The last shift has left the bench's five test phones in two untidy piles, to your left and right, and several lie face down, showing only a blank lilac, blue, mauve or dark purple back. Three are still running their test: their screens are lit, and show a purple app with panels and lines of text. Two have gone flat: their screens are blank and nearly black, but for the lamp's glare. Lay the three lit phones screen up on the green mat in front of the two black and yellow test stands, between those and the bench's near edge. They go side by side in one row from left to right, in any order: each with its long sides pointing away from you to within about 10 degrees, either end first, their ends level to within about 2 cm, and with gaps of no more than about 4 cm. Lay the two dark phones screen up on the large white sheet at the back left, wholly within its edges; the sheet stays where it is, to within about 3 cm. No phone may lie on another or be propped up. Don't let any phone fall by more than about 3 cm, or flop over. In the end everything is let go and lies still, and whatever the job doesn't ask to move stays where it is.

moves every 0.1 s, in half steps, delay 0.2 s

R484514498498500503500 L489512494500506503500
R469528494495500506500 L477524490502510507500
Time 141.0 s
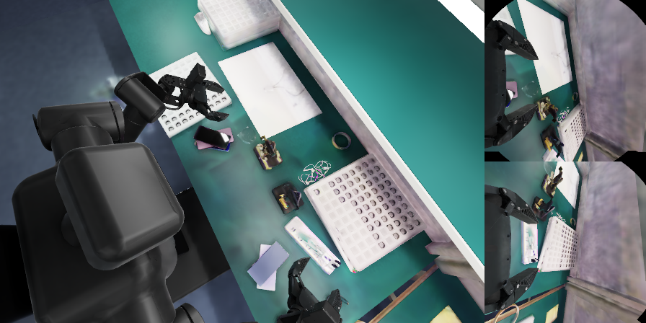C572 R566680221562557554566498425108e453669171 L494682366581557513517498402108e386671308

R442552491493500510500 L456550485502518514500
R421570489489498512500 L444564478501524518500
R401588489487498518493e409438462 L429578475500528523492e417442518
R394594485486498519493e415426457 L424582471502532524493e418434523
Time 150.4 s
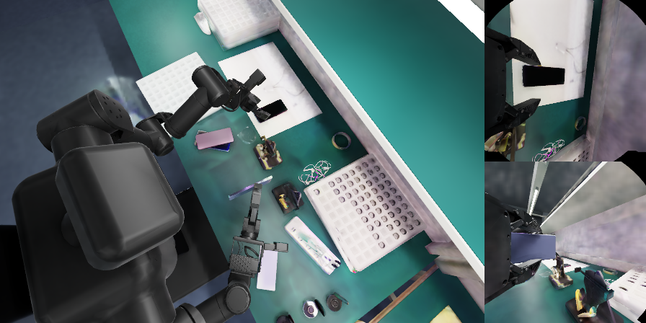C572 R517685289518501598501600499074e444667174 L529715380566574514541480411089e427674325

Re529490462 L397458431466504475500
Re534488455 L398458429466504475500
R496504499 L406460425465506476500e408490456
L413462423464506481500e414484461
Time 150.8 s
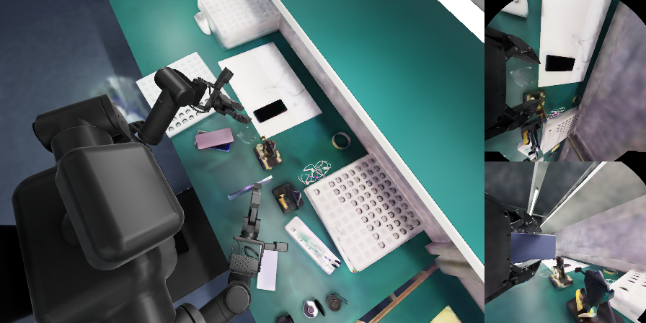C572 R517685289518501598501600499074e447666170 L510704365580559493529451418092e408676316

L437472418464506485500
Re526490472 L460476403462508487500
Re526490472 L489476384458508489500
R494502501 L504480381457508490500
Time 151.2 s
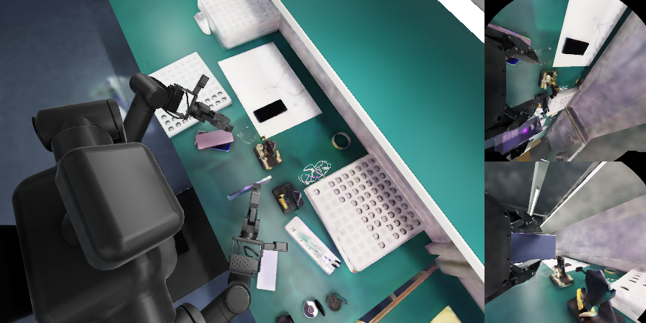C572 R517685289518501598500600499074e449666167 L496696346587542474515427433092e395674307

L508486379456506492500
L512486374455506494500
L513484372455506494500
Re515496486 L511488371454506495500
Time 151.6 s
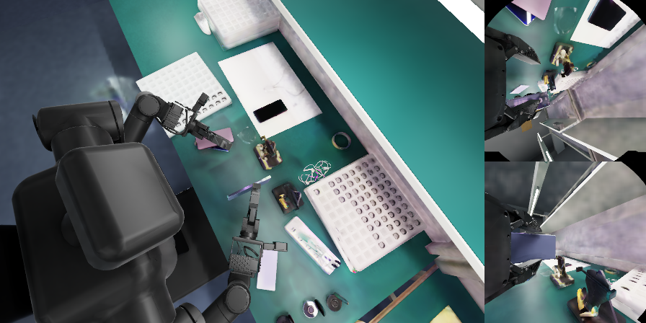C572 R516685289518501598501600499074e451665164 L498690321588525458505410458092e391673297

Re515496486 L513490375457506498500e453474472
L519490382460504497500e461476476
L523494402470504497500
L529494422478504499500
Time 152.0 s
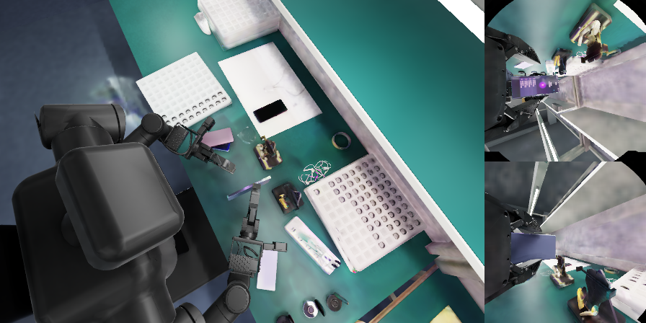C572 R516686289518501598500600499074e453664163 L502686297587506451500401487092e384669291

L533494452490500500500e499500504
L533496470e498502516
L521500478
L515498486
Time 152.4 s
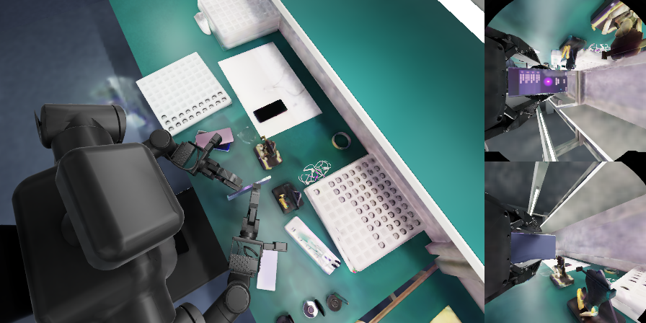C572 R516685289518501598500600499074e453664163 L508685284587500450500400500092e382667289

L508500496500500500491e489500532
L503500500500500500491e479496544
L496504495500502500484
L499502494500502500488
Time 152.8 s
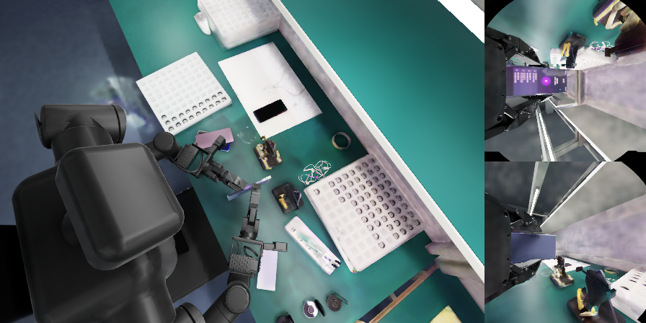C572 R516685289518501598500600499074e453664163 L511685283587500450499400500087e381668293

L500502497500500500477e486494535
L500500500500500500482e481492546
L498500496500502500487
L498500496500502500487
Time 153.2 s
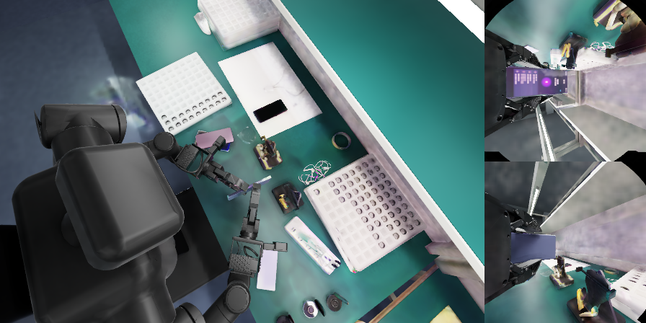C572 R516685289518501598501600499074e453664163 L511685282587499450499400500074e379667297

L498500496500500500487
hold
hold
hold
